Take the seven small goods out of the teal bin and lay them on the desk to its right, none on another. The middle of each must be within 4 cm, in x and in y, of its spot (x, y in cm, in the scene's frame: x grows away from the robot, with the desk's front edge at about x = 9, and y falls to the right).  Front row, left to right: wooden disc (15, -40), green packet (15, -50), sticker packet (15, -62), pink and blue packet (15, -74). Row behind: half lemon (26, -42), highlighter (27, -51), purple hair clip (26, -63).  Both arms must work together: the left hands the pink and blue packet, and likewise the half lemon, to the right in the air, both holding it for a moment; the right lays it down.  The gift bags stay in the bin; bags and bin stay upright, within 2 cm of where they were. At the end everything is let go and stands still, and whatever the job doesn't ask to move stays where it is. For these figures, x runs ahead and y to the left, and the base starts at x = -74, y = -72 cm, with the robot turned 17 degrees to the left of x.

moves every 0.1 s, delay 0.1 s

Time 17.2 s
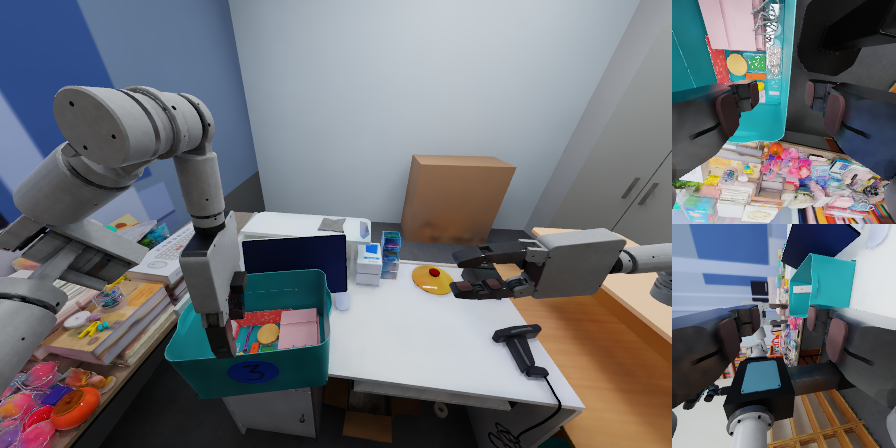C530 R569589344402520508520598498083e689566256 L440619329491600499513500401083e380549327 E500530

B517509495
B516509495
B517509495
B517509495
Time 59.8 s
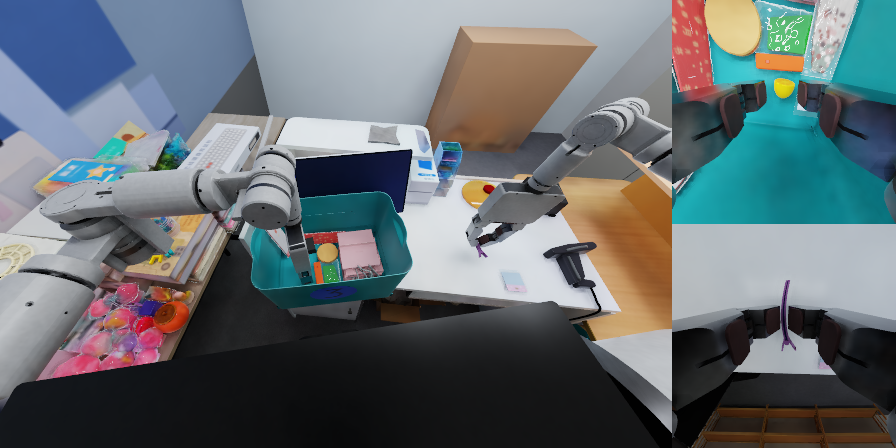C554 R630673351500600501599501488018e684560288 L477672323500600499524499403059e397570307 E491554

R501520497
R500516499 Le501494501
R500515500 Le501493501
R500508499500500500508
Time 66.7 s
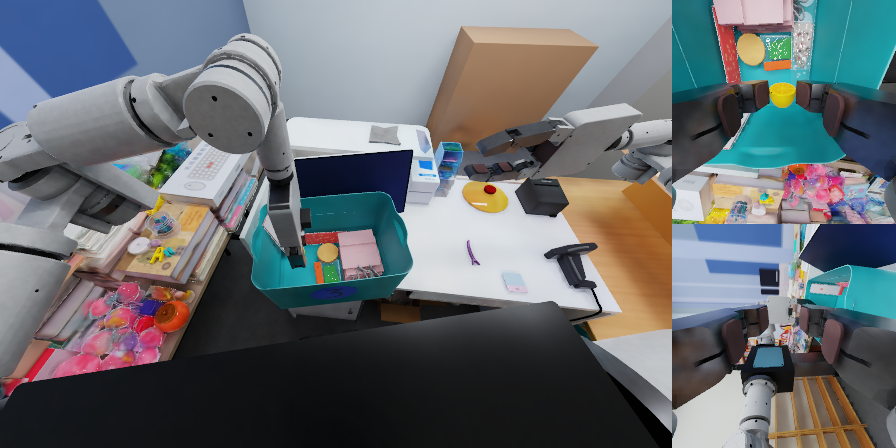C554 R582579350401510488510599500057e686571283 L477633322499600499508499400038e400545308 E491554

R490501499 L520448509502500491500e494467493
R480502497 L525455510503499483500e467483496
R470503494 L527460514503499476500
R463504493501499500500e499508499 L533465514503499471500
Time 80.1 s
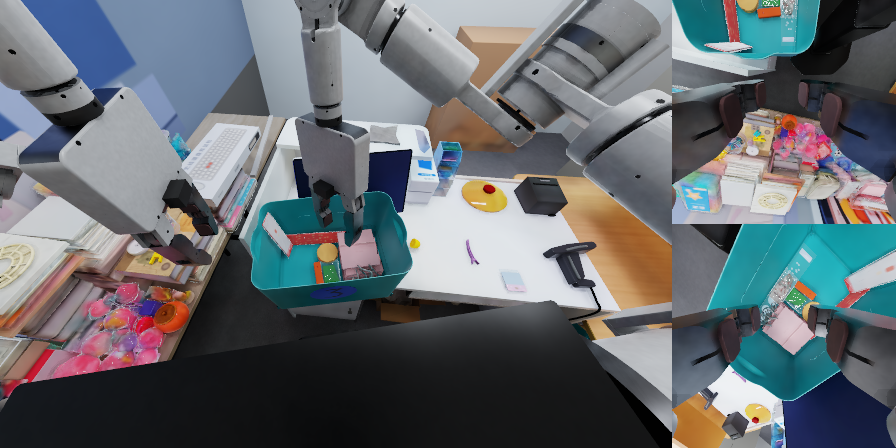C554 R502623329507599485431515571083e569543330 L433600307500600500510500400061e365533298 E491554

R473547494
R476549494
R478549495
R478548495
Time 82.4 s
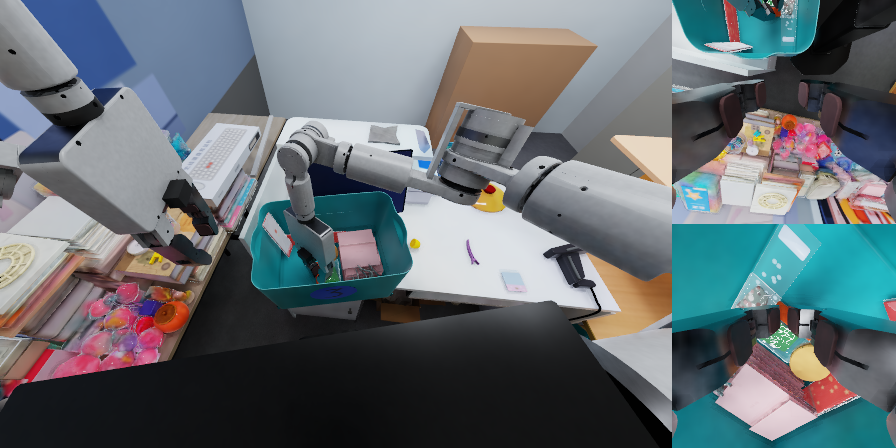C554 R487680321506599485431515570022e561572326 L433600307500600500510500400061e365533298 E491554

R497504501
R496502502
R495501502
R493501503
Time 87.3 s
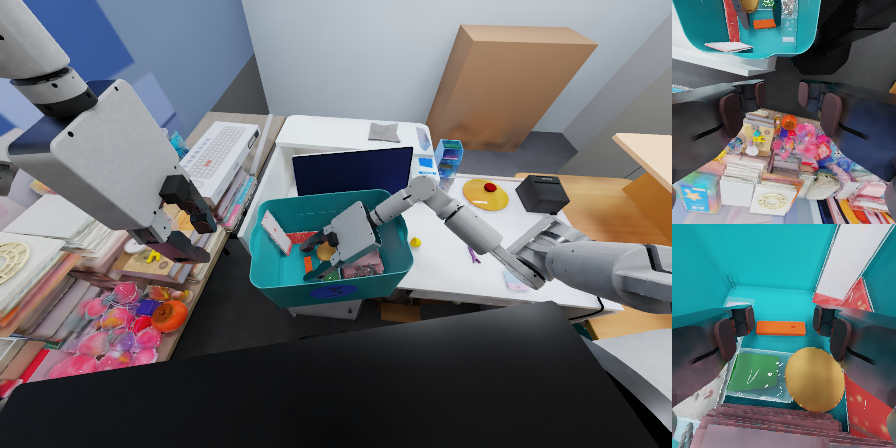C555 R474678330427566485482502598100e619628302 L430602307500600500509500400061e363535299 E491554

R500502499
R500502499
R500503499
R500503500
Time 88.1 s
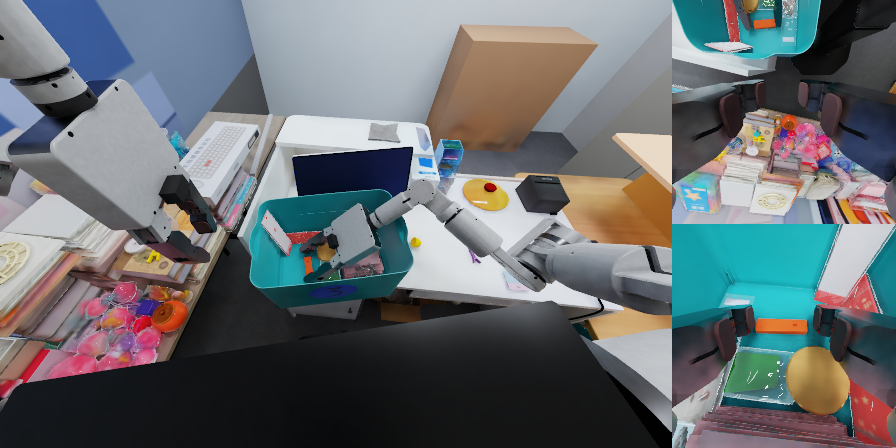C555 R474680330427567486482501598100e619629301 L430602307500600500509500400061e363535299 E491554

R500503500
R500502500
hold
R500502500
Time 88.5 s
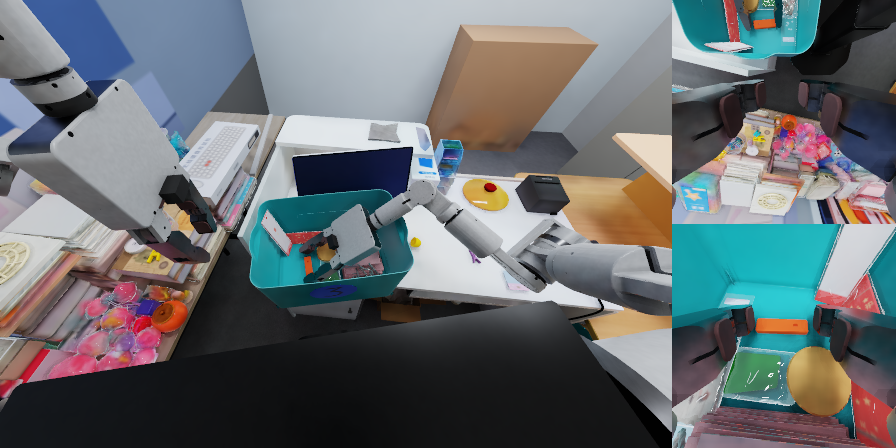C555 R474680330427566486481500598100e619629300 L430602307500600500509500400061e363535299 E491554

R500502500
R500502500
R500502499
hold
R500502500
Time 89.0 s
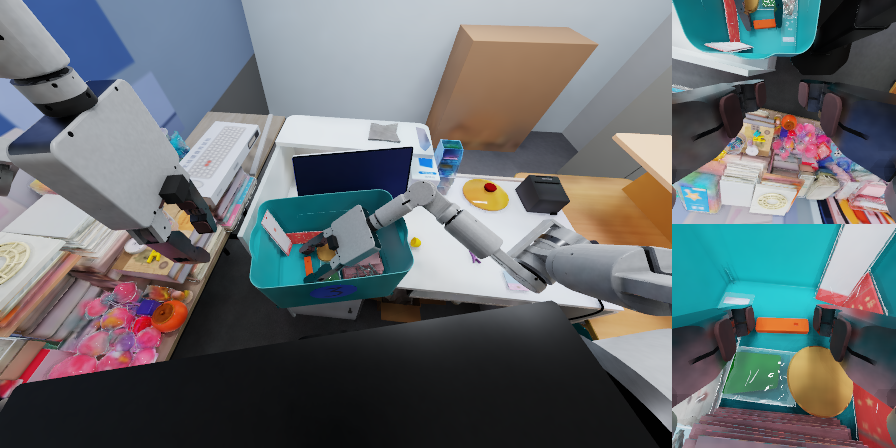C555 R474681330427566486481500598100e619629300 L430602307500600500509500400061e363535299 E491554

R500502500
R500502500
hold
R500502500
hold
R500500500
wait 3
R500499500
R500498501
hold
R500500500499499500500
R500501500497499499500
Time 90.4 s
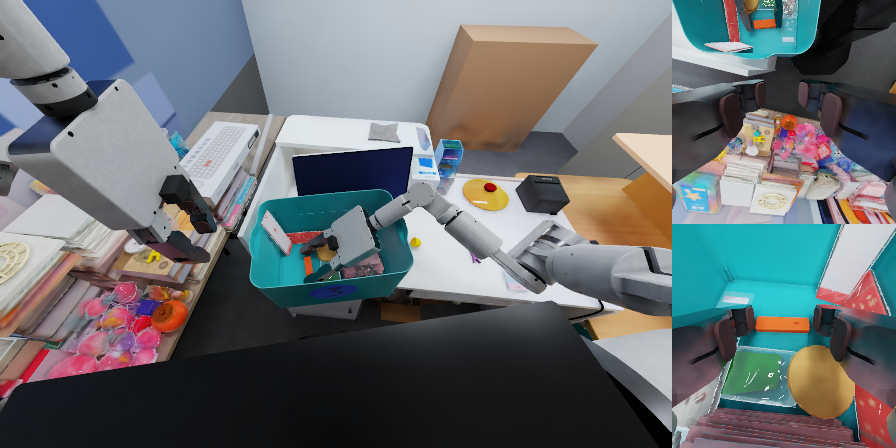C555 R474682330427566485481501598100e619630300 L430602307500600500509500400061e363535299 E491554

R500500500500500500500
R500500500500500500500
R501501499
R499498501
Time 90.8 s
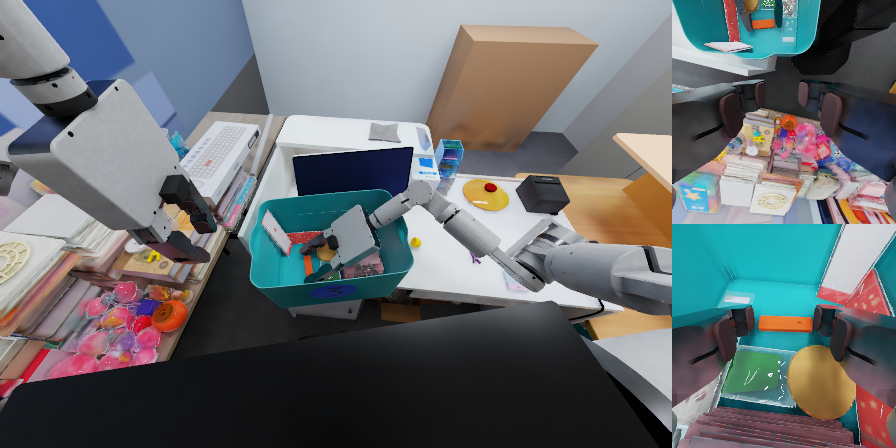C555 R474682330427566484480502598101e618629301 L430602307500600500509500400061e363535299 E491554

hold
hold
R500499500501500500500
R500499500503500501500
R500500499500500500500
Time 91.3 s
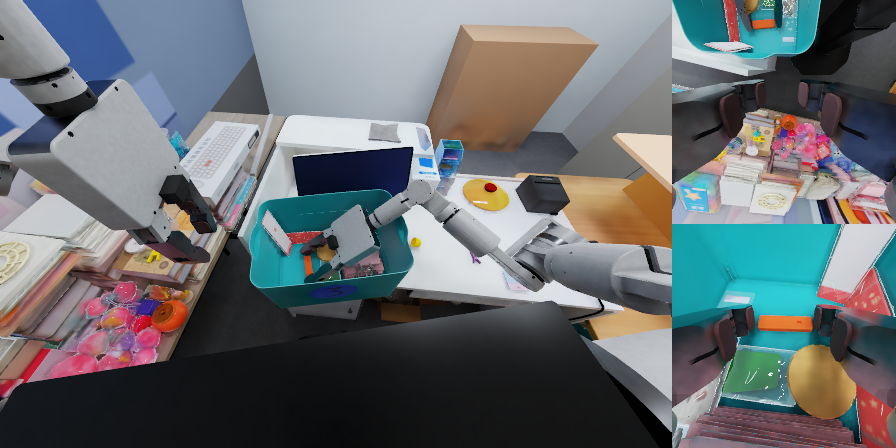C555 R474682330427567485481502598101e618629301 L430602307500600500509500400061e363535299 E491554

R500501500497501499500
hold
R500501501
R500501500499500500500
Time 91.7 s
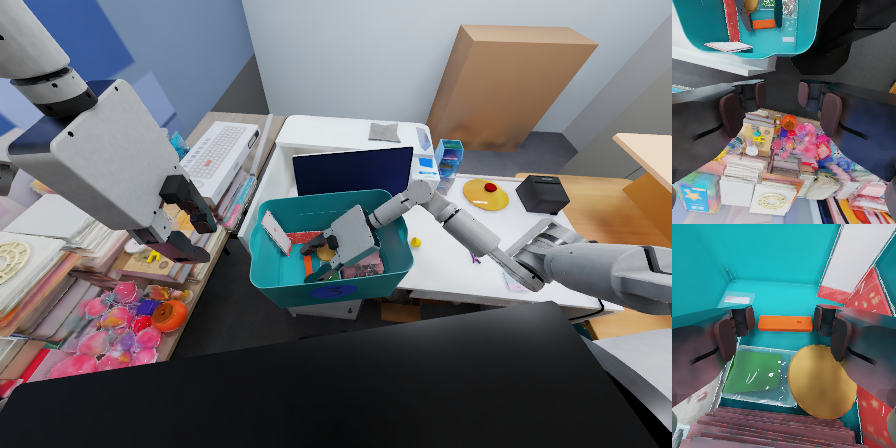C555 R474682330427567484481503598101e618629301 L430602307500600500509500400061e363535299 E491554

R500500500500500500500
hold
hold
hold
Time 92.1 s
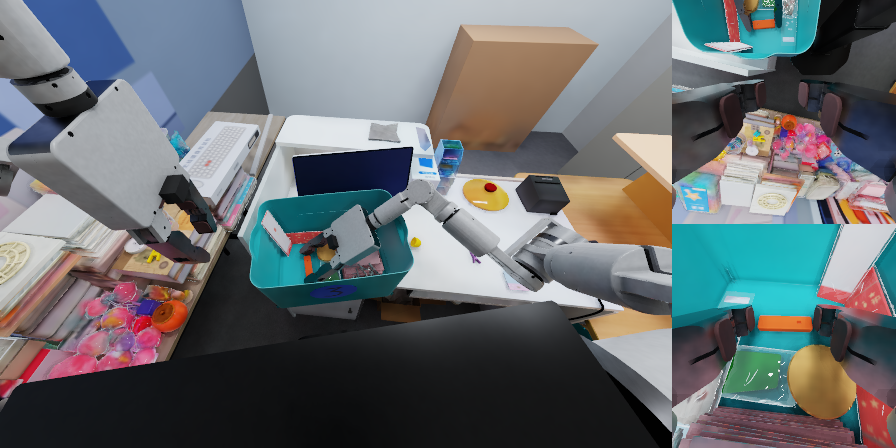C555 R474682330427567484481503598100e618629301 L430602307500600500509500400061e363535299 E491554

R500501500
R499502500
R499501500500500501491
R499500500500499501491
R500501500500500500496
R500501501500500500495
hold
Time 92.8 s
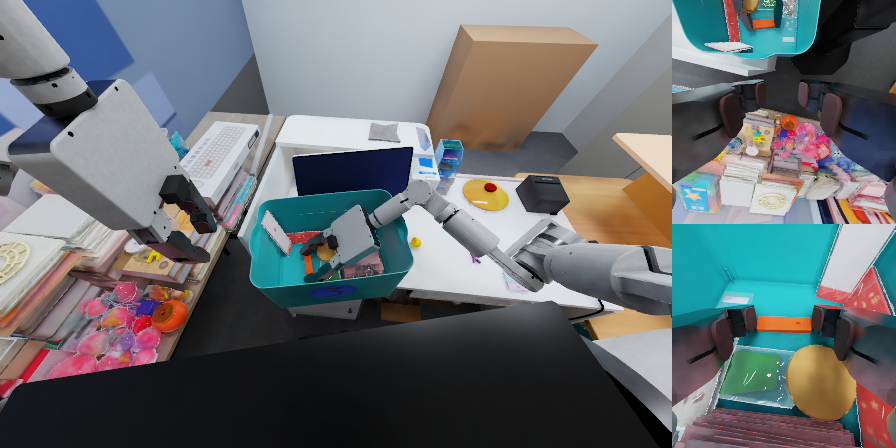C555 R474682330427566484481503598084e618629301 L430602307500600500509500400061e363535299 E491554

hold
R500499500
R500496500
R502492500
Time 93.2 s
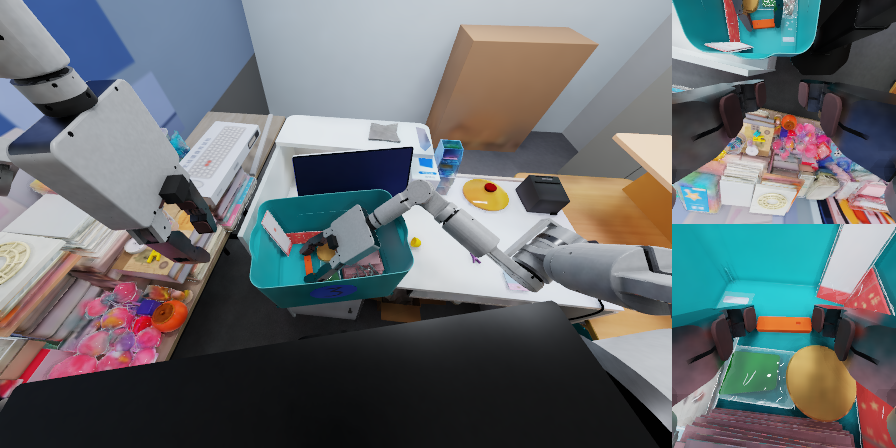C555 R474682330427566483481503598084e618629301 L430602307500600500509500400061e363535299 E491554

R502488501
R504481502
R506475502
R505477502
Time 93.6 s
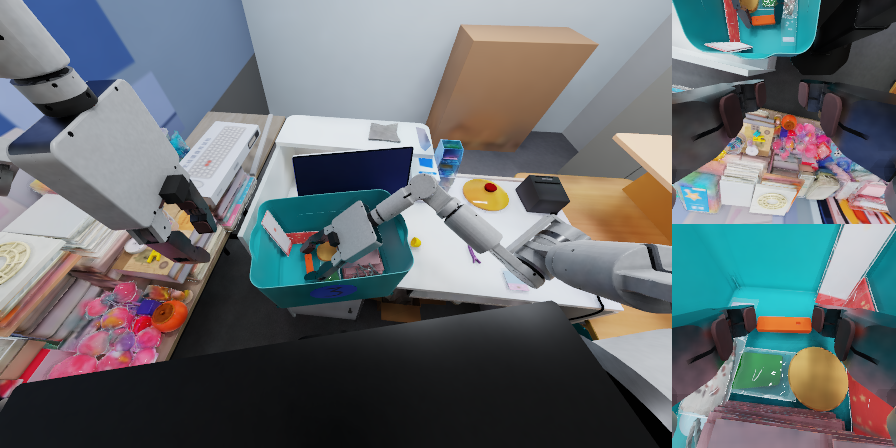C555 R475676329427566483480504598084e619627303 L430602307500600500509500400061e363535299 E491554

R504481503
R502490502
R500498501
hold
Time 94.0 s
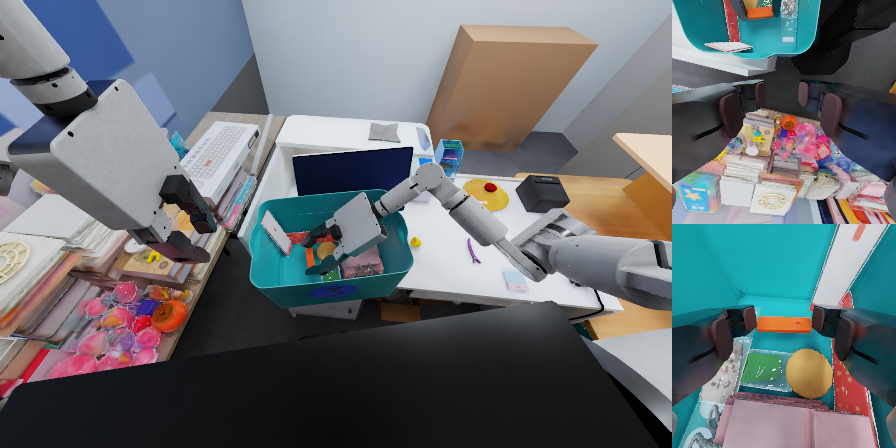C555 R477669330427566483480503598084e620625305 L430602307500600500509500400061e363535299 E491554

Re503497503
R509489501
R519479503500501499500
R527468506501502500500
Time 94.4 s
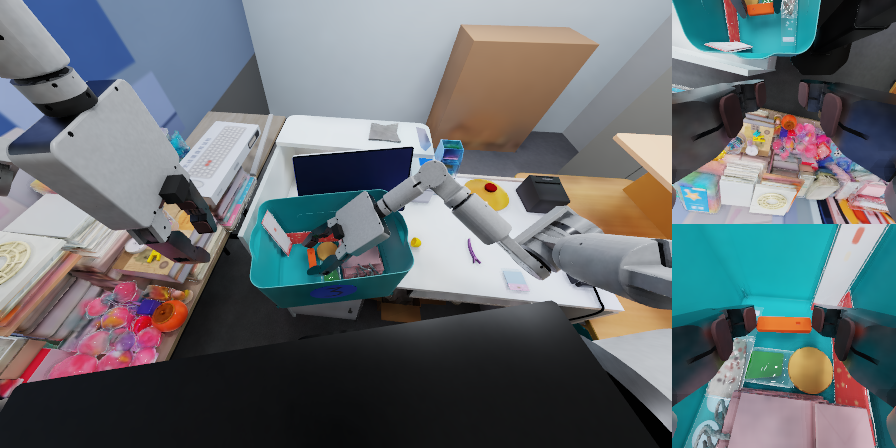C555 R479666330427566483481504598084e623623306 L430602307500600500509500400061e363535299 E491554

R532461506501502500500
R536459507500502500500
R537457508501502500500
R537457508501503500500
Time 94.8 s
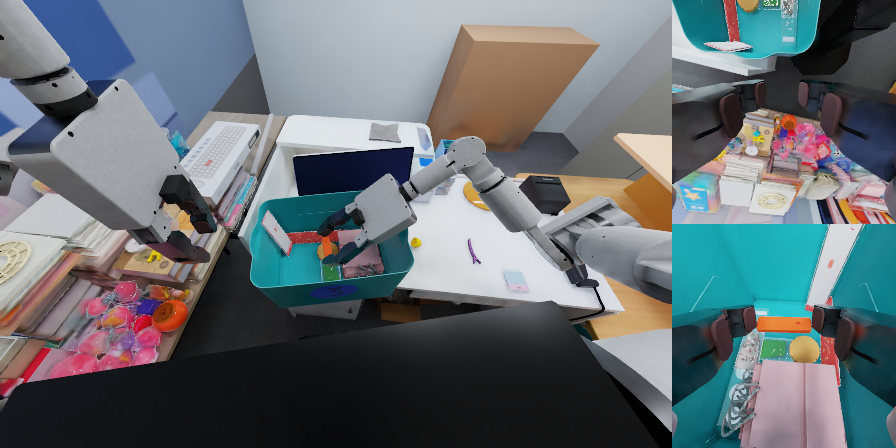C555 R493649332427566485483504599084e634615309 L430602307500600500509500400061e363535299 E491554

R537456508e535467505
R538456508500502500500e535464505
R539457509500503500500
R540459509501503500500
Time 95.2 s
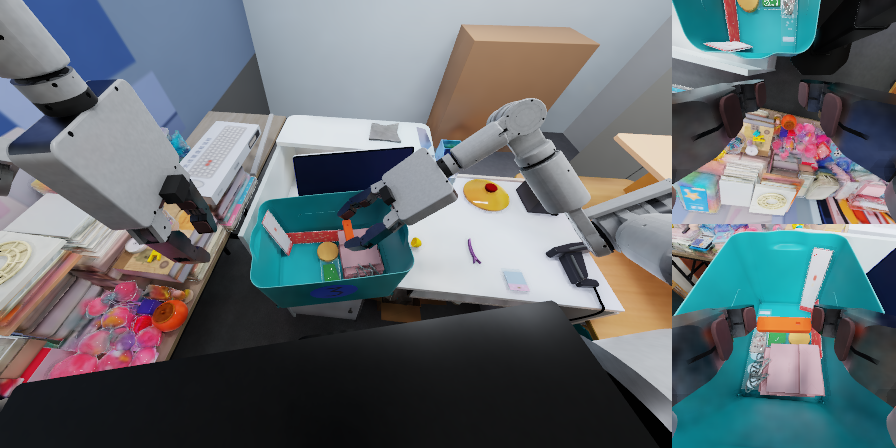C555 R510630334426566488487504599084e647602310 L430602307500600500509500400061e363535299 E491554

R541460510501503500500
R545465512
R548469514500503500500e532469487
R550474515e532470483
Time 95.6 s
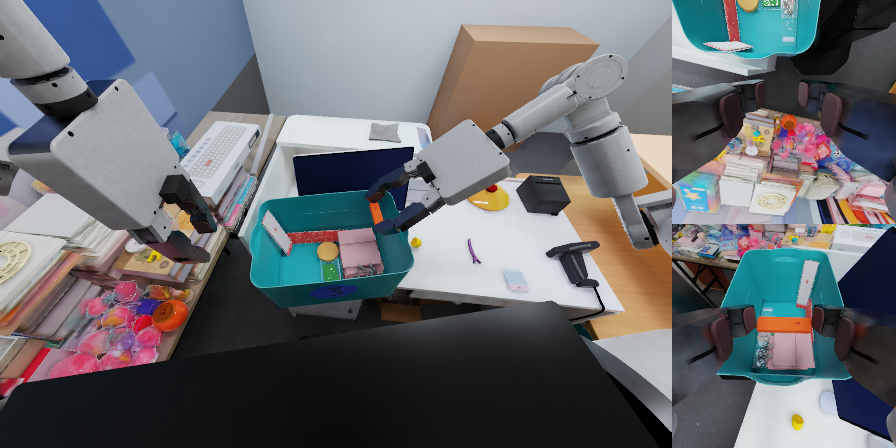C555 R531612337426566490490504599084e660590307 L430602307500600500509500400061e364535299 E491554

R553479517
R553485518
R554490518
R555495519
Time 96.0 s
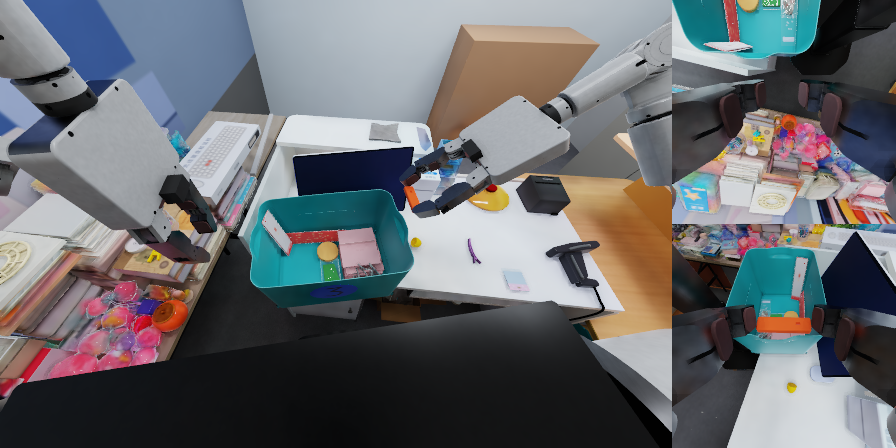C555 R551606343426567491491502600084e669582301 L430602307500600500509500400061e364535299 E491554

R555499519
R553508518
R551516517
R545529512500504500500e519490473
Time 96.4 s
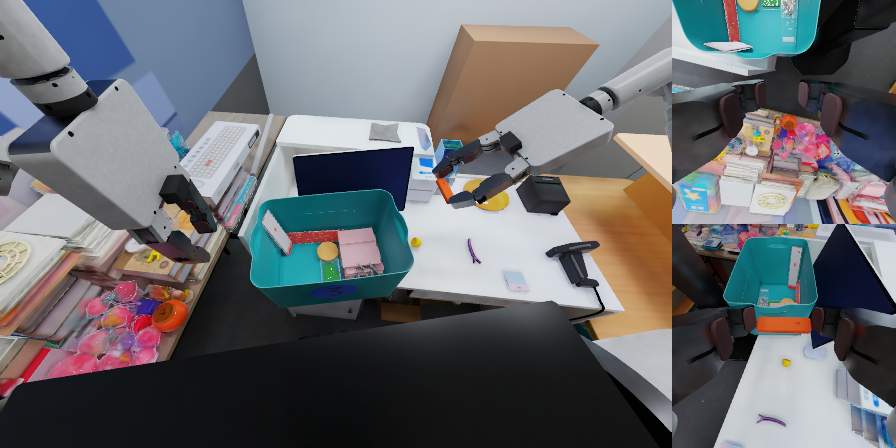C555 R575607350426566492490502600084e675578294 L430602307500600500509500400061e364535299 E491554

R538540509500507499500e526485461
R532551503498508498500
R524555500498508499500
R520559497499507499500
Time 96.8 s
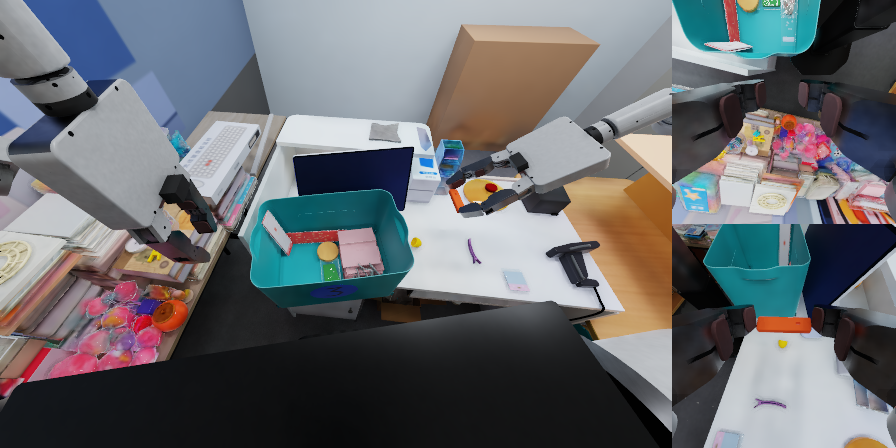C555 R590625354425566499500501600084e684572280 L430602307500600500509500400061e364535299 E491554

R518561495498507498500
R517561495498507498500
R515558497499507499500
R512555496498505499500
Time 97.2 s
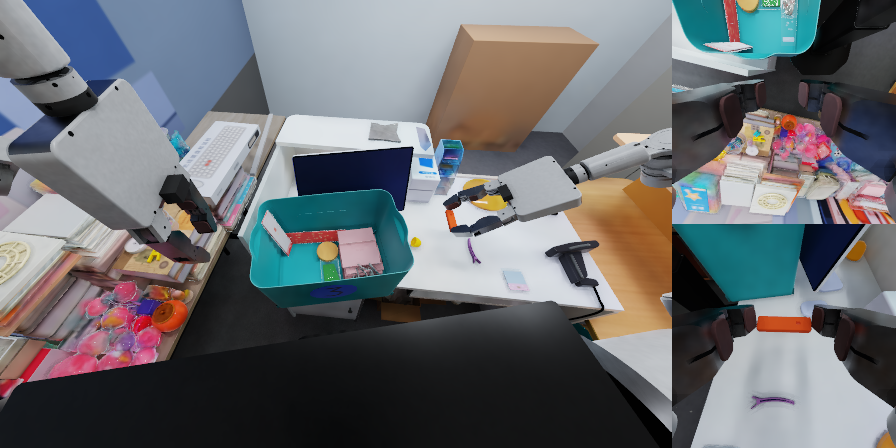C555 R596650354427568506510501599084e688561269 L430602307500600500509500400061e364535299 E491554

R508552497
R503544500
R501539501
R500529502
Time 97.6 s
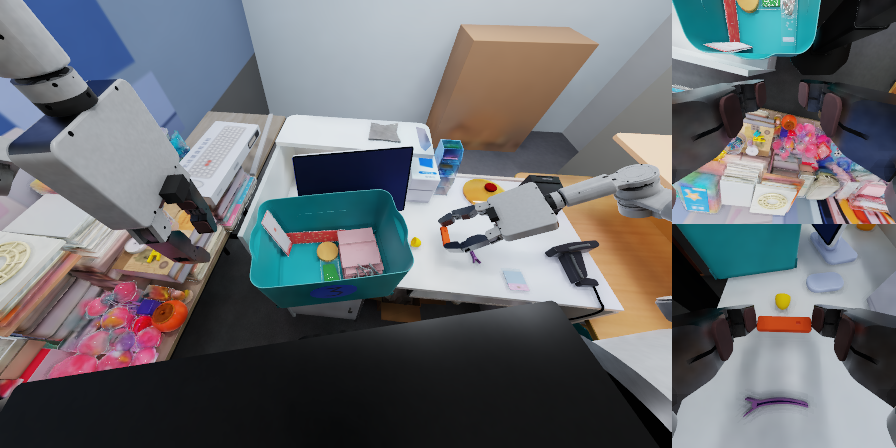C555 R598670352427568507512503599084e687568269 L430602307500600500509500400061e364535299 E491554

R500520502
R500516502e498506501
R500515502e498505501
R500507503501501500519
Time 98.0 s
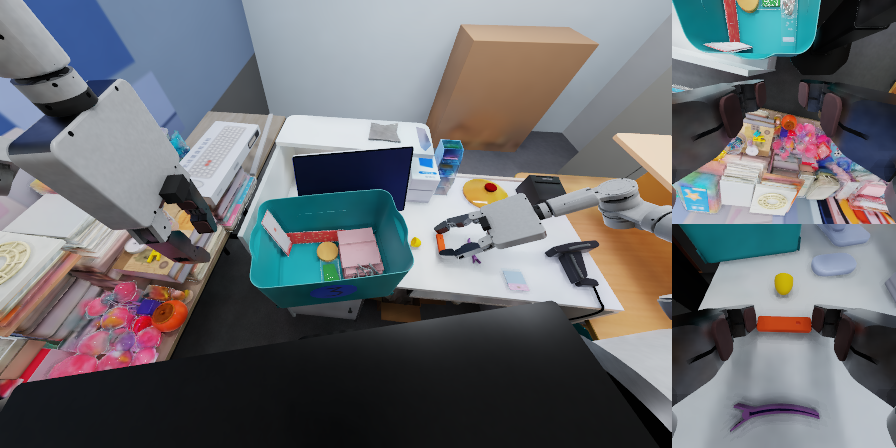C555 R598680351427568506512504599084e686574270 L430602307500600500509500400061e364535299 E491554

R500501502501501500519
R502500500500501500505
R502500501
R502500502
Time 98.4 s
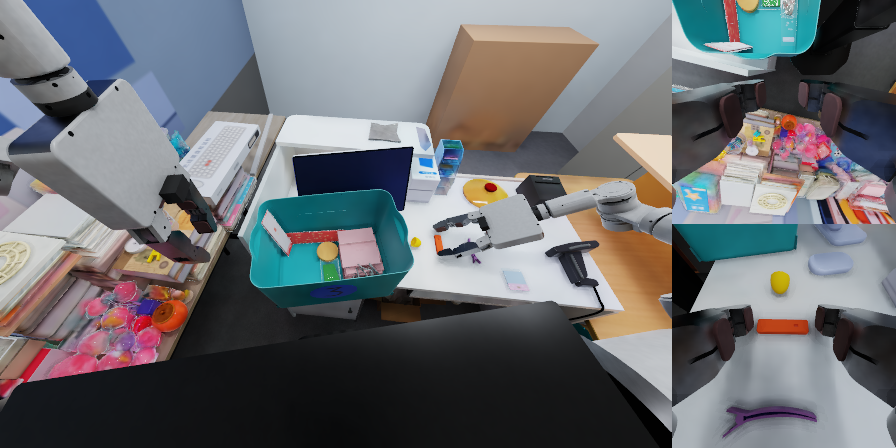C555 R598681353427568508513503599101e686573270 L430602307500600500509500400061e364535299 E491554

R501500502
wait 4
R502490500
R504480499
R505468500
R506459500
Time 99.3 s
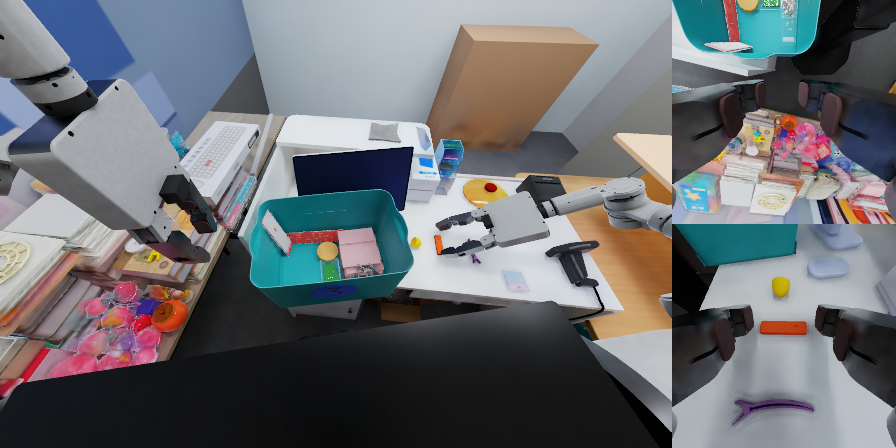C555 R600675352427568508514503599101e687569269 L430602307500600500509500400061e364535299 E491554

R502451501
R498446502
R495443502
R493443502
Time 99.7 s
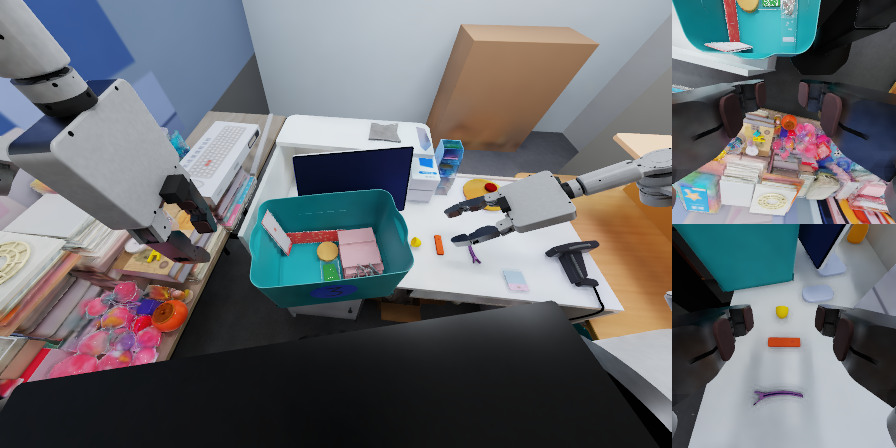C555 R599653352427568508514503599101e688557267 L430602307500600500509500400061e364535299 E491554

R492443502
R491443502
R482446502e500502502
R475448501e500511507
